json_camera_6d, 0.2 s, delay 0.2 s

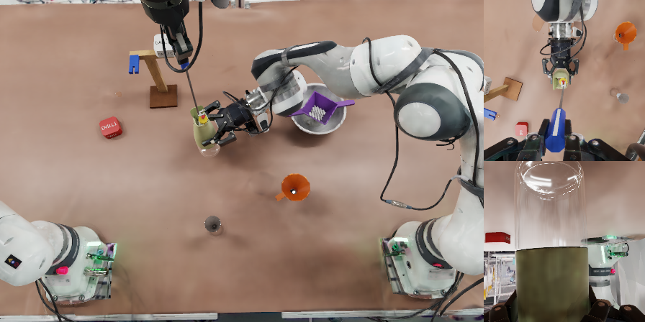R -131 -84 1005, -89 45 9, 41 86 -31, 68. L -122 -210 630, 0 33 94, 42 85 -30, 18. Camera 1055, -1 -33 -94
{"right": {"position": [-0.131, -0.084, 1.005], "rotation": [0.216, 0.235, 0.948, 0.407, 0.861, -0.306], "gripper": 0.068}, "left": {"position": [-0.122, -0.210, 0.630], "rotation": [0.906, -0.399, 0.139, 0.423, 0.854, -0.303], "gripper": 0.018}}

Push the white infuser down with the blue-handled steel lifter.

{"right": {"position": [-0.131, -0.084, 1.005], "rotation": [0.215, 0.235, 0.948, 0.407, 0.861, -0.305], "gripper": 0.028}, "left": {"position": [-0.120, -0.209, 0.637], "rotation": [0.905, -0.406, 0.128, 0.426, 0.853, -0.301], "gripper": 0.000}}
